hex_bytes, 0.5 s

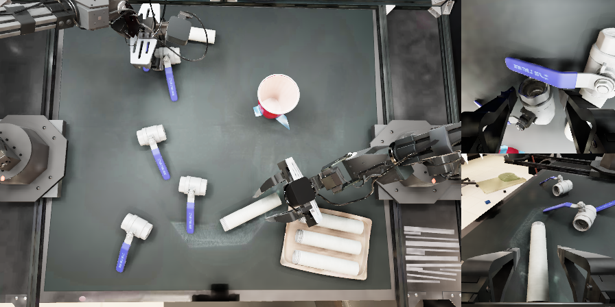R 103 798 1, -78 50 -37, -43 0 90, 51. L -145 839 379, 29 96 -5, 12 1 99, 54. Camera 863, 4 99 15, 100 -4 0

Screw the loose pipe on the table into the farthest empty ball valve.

8008008008008008003AE8047FB8038008008002CC
